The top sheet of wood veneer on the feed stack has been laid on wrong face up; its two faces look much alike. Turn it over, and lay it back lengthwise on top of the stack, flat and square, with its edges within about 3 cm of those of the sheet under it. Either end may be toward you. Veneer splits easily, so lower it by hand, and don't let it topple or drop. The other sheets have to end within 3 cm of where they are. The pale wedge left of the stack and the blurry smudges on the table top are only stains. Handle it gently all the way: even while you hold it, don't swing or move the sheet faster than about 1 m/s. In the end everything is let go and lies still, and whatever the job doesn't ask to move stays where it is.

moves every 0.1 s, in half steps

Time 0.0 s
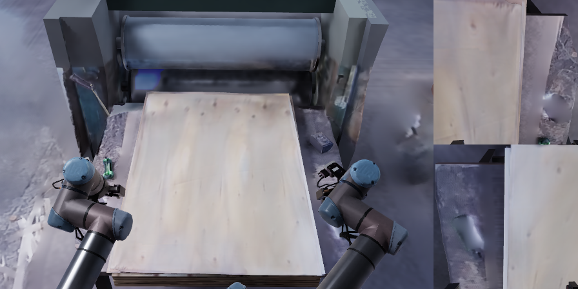C542 R601768481503588548400502502088 L406769487501587549400500503088

R500508498498502502500 L490510503498502496460
R500514496 L479522506495504491460
R499534492493506505500 L457552514488510477460
R499550488489510509500 L436580520481516464490
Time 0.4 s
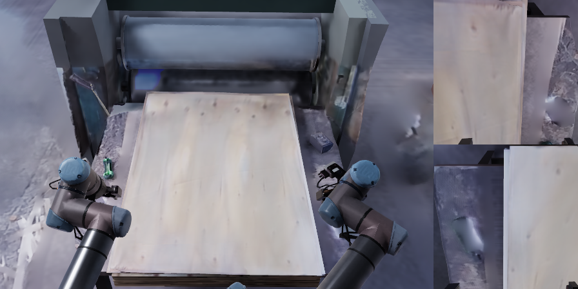C542 R601770480502588547400501503088 L403771488505588547400504505068

R498570482485514513500 L417612527475522448471
R496586478480516516500 L403634533469526437486
R496600474476518518500 L398650535466530427500
R497608472476518520500 L396656539465532421500
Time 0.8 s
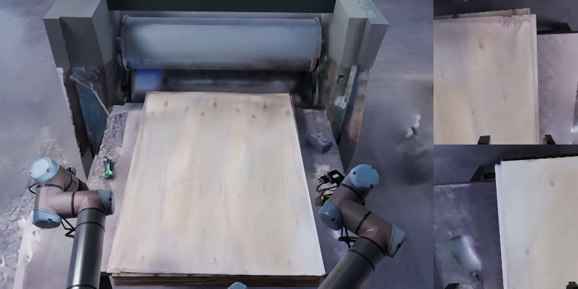C542 R600779478500591540401495510088 L393787491531590532405528513047

R497612472474520522500 L398658537463532416500
R495614471474520522500 L402660537463532414500
R495614471474520522500 L410662536461532414500
R495614469474520522500 L417662535461532414500
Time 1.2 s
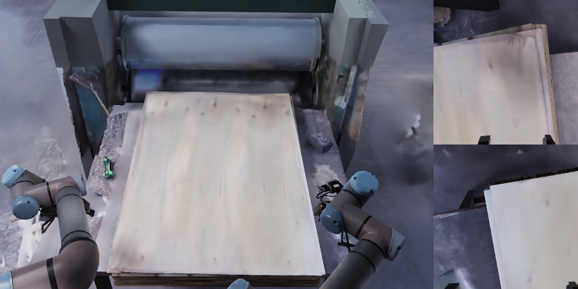C542 R600793475494595531403488519088 L382807496563577511423561518047

R495614469474520522500 L427664534459532414500
R495614469474522522500 L433664530459532414500
R497614470474522520500 L445664527459532414500
R497612470474522520500 L458666522459532416500
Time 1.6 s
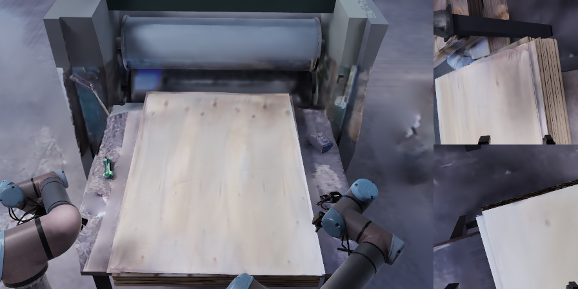C542 R599807471488597521406482529088 L374827500586550488452586514047

R497612470474522520500 L483662515461530420500
R497612470474520520500 L505660507463528424500
R495612471476520522500 L539630495473520443500
R495612471476520522500 L564602486481514462500
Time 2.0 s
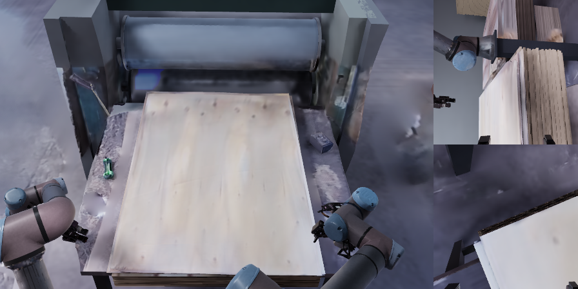C542 R599820468481597512411477539088 L374845501594519473481598504047

R495608471476520520500 L582570477490508479500
R496602474476520520500 L591546474495504490500
R496592476478518516500 L591530472
R498582478481516514500 L585518473
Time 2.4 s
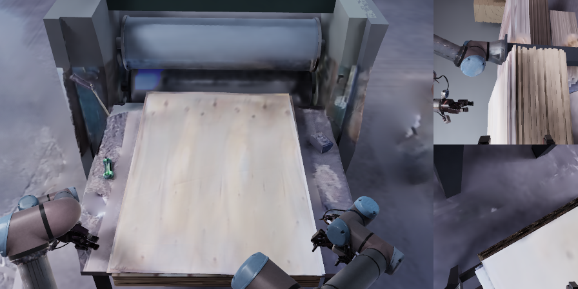C542 R598832464474596505416475548088 L384853498595512470488599501047

R498564482485512511500 L568510478
R499548486489508509500 L554506483
R499530492493506505500 L535502489
R501518494496504504500 L523500494
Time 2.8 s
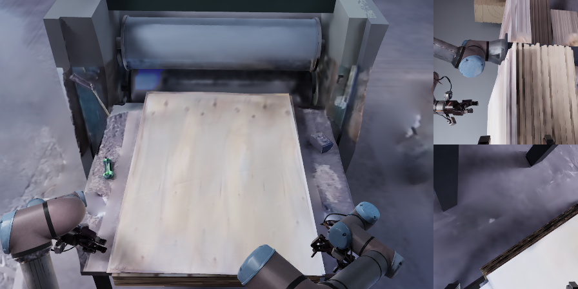C542 R598839463470595501419474553088 L391854495595512469488599501047

R500510498 L512500497
R500506498 L506500499
hold
hold
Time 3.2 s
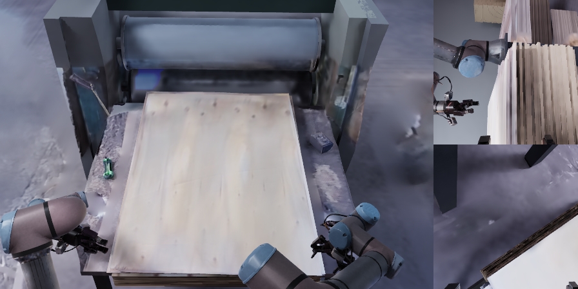C542 R598839463469595501420474554088 L392854495595512469488599501047

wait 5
R496508500
R492518499
R482540498
R474560498
R470572497
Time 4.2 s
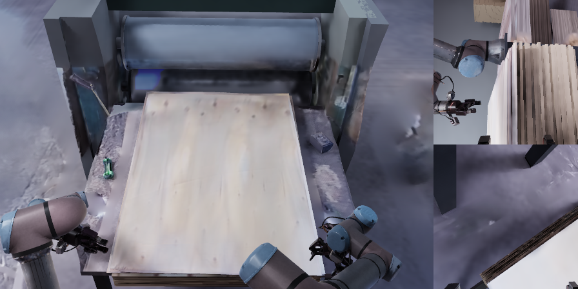C542 R596844462469595500420474554088 L392854495595512469488599501047

R466578499
R468564501
R471548505
R475530510
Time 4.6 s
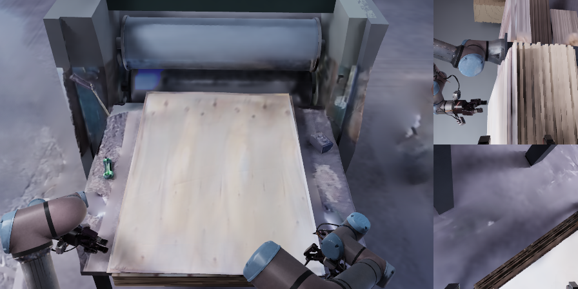C542 R593852462469595500420474554088 L392854495595512469488599501047

R479518514
R481510514
R481504514
R483502511
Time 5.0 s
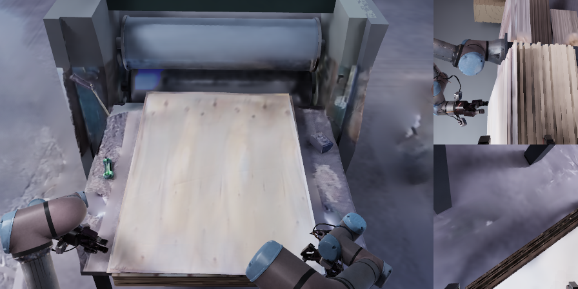C542 R590853464469595500420474554088 L392854495595512469488599501047

R483500509
R488500505
R492500503
R494500501
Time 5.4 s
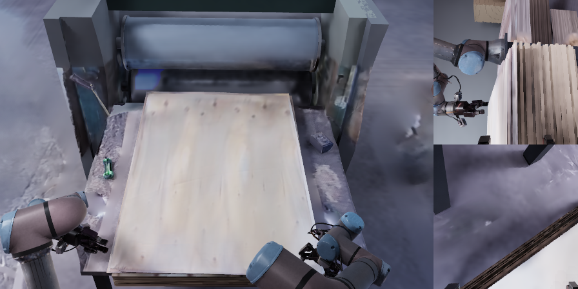C542 R589854464469595500420474554088 L392854495595512469488599501047

R496500502
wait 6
R496498500
R492498499
R480498498
R470500497
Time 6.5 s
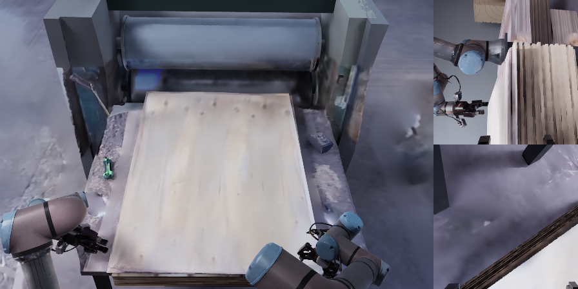C542 R587853465469595501420474554088 L392854495595512469488599501047

R462500497
R456500496
R452500496
R450500498
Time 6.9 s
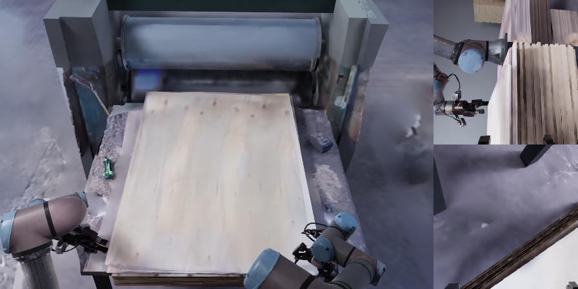C542 R582853464469595501420474554088 L392854495595512469488599501047

R448500497
R448500497
R450500498
R452500498
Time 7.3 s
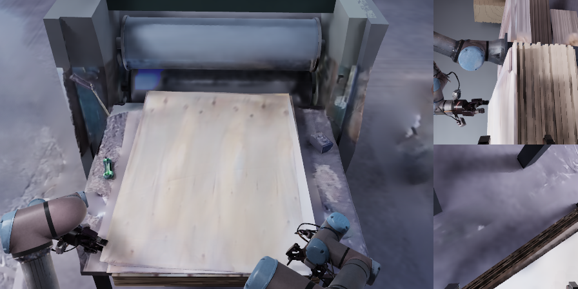C542 R576853464469595501420474554088 L392854495595512469488599501047

R462500499
R470500499
R484496497
R495490493
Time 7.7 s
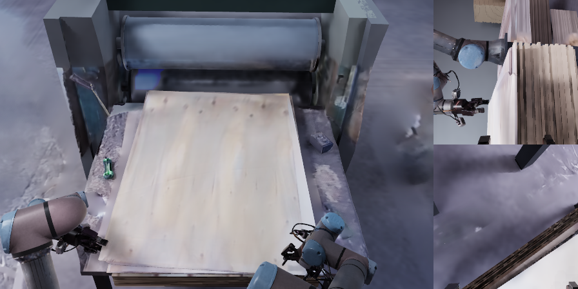C542 R572853464469595501420474554088 L392854495595512469488599501047

R503466488
R507444487
R509428489
R507422491
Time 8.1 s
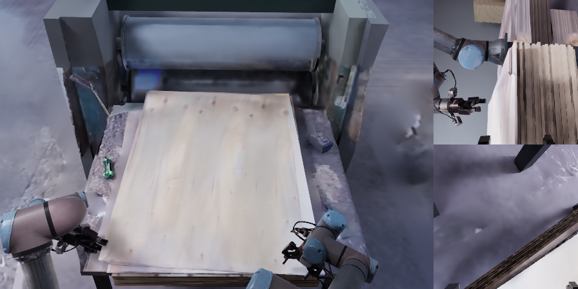C542 R572848463469595501420474554088 L392854495595512469488599501047

R505440492
R502458496
R502476498
R502488498
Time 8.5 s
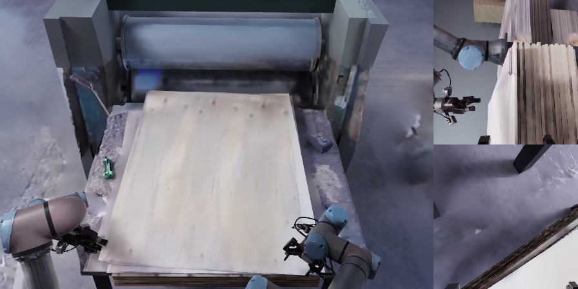C542 R573842462469595501420474554088 L392854495595512469488599501047

R504494498
R504496500
R504498500
hold
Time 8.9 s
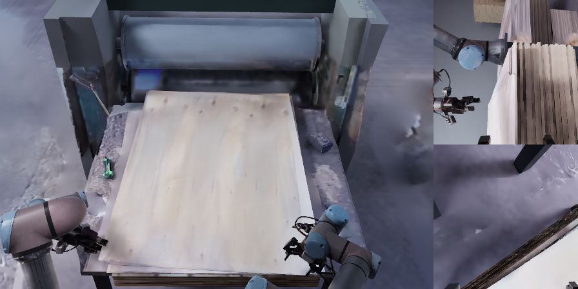C542 R573841462469595501420474554088 L392854495595512469488599501047

hold
hold
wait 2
R487492509501502510460 L502494500500500500460
R474486516502506520460 L506488501500500500460
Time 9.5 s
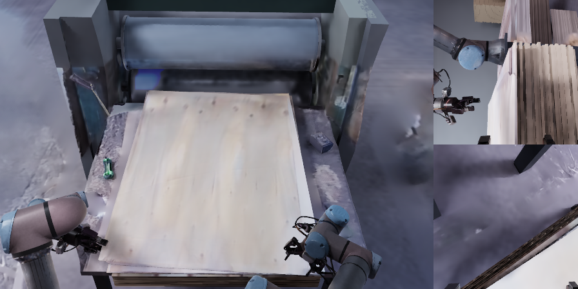C542 R573841462468595501420473554088 L392854495595512469488599501047

R440464537508516549460 L506488501500500500460
R413446554510526571490 L506488501
R375422573519542600469 L504492500500500500466
R349402589525556621484 L502494500500500500481
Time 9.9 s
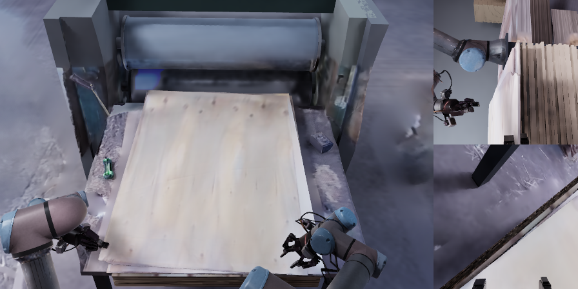C542 R563836468445583508436451559048 L393853495595512469488599501007

R329386593532568635500 L502496500500500500494
R317376592536576642500 L502498500500500500493
R312370580532574641500 L500500500500500500495
R311368567526572637500 L500500500500500500495
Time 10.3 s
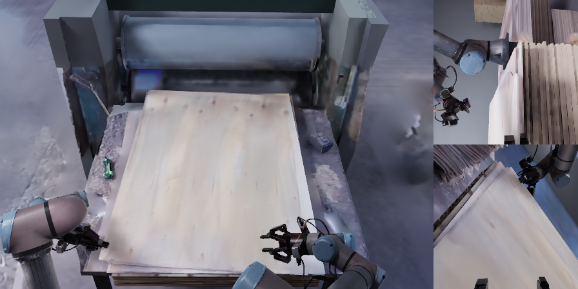C542 R539821478415536537493421560045 L393852495595512470488599501006

R314374542513562624500 L500488500500500502495
R316382520502556611500 L500474500500500504495
R324396488488548589500 L500436500499500508495
R329404463479544572500 L502404500499500510495
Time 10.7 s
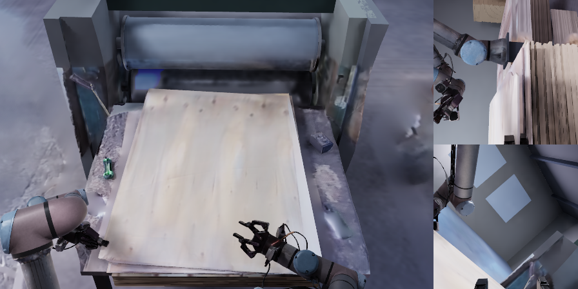C542 R516805482419492558545428553045 L393849495594513470487599501006

R343418440472540546500 L506360499499500510495
R354428423468540523500 L512326497501500510495
R371438412470540501500 L520296498501500510495
R386446403473540484500 L528276499501500512495
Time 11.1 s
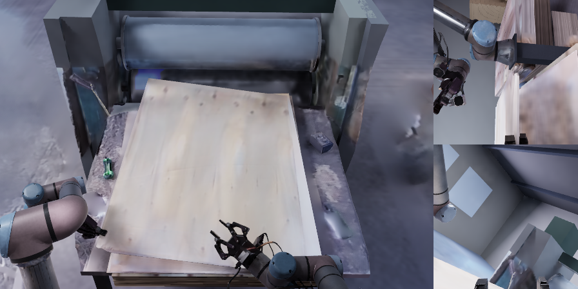C542 R497795475431488572564442551045 L394829495594517470482598501005

R406450405481544470500 L538264497500500518496
R422454409487548461500 L548258498502500522496
R439456422496556453500 L558256497501500528497
R454456434502562450500 L565256496501500532497
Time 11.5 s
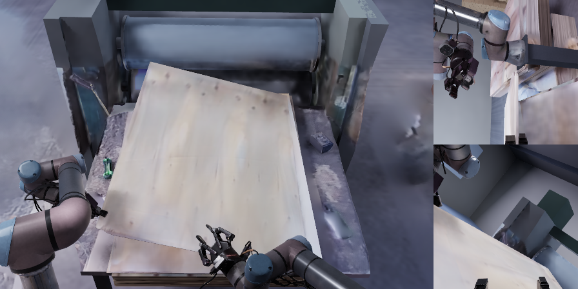C542 R488790466443500582565439545045 L399804495592524469475597501004

R466456449508574451500 L575258495503500534497
R477456462510582451500 L583260495503500534497
R486458477512590457500 L591266494503500534497
R493460485512594461500 L599270495503500534497
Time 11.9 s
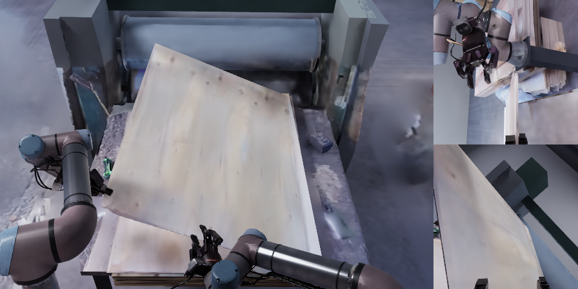C542 R484784463474506597561424521045 L409772495587539469460592502004

R499470490509582469500 L599290495503500532497
R501478492508568477500 L597308495501500530497
R502488502505546486500 L579348493502500524497
R503494512503528492500 L563382494500500518497
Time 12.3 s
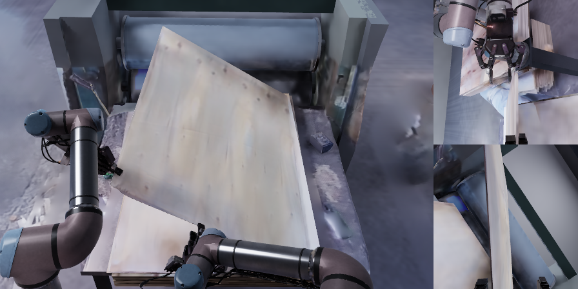C542 R484781462505503600556417500045 L421748495581549470449586503004

R503498530500516496500 L541424496501500512497
R506500547500508498500 L524456498501500508497
R507500559 L512476499
R506502567 L506490501
